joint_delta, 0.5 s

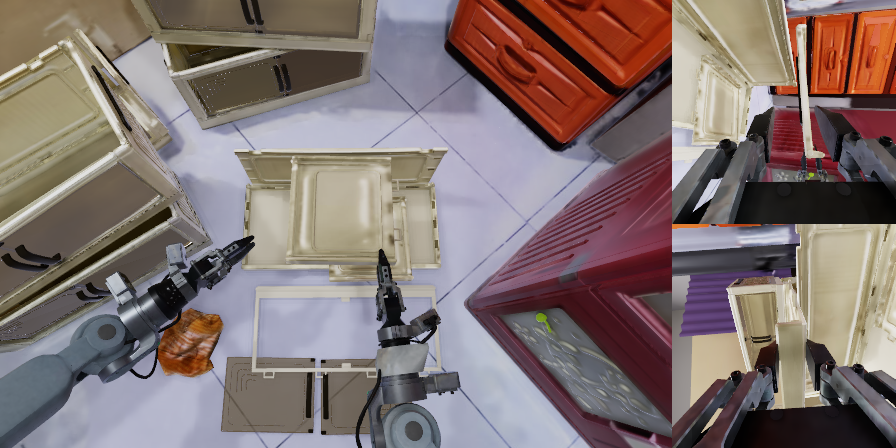R joints -79 65 -2 100 109 21 -14, 473 -102 289, 97 21 -11, -11 -1 -99, 24. L joints 52 -34 26 -86 -130 10 31, 481 148 268, 69 -70 -17, 10 -13 99, 39. Camera 323 -36 1016, 27 3 -96, 9 -100 0

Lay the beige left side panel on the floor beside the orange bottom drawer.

R640589548375495525538476 L445580488322628462219501
